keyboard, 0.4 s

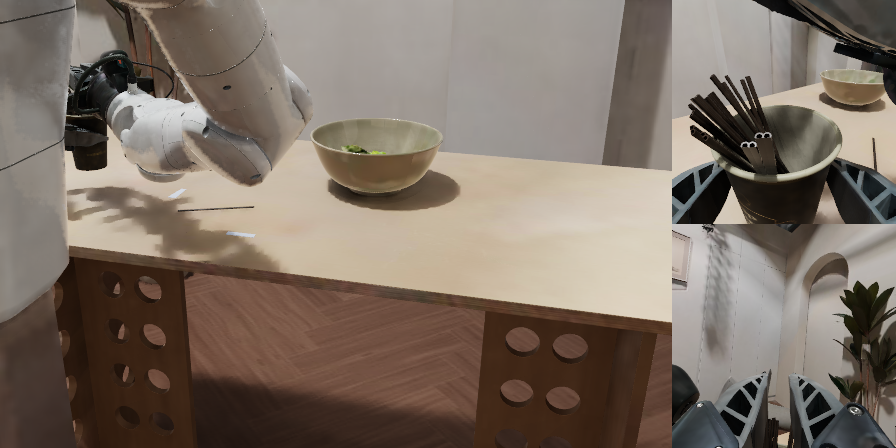R -409 237 1217, -65 -26 72, 75 -7 65, 15. L -398 346 1213, 79 26 56, 58 0 -81, 63. Camera 450, 0 38 92, 100 0 0

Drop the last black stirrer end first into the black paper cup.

R> d31 r6 s14 k7 q3 l9 L> x6
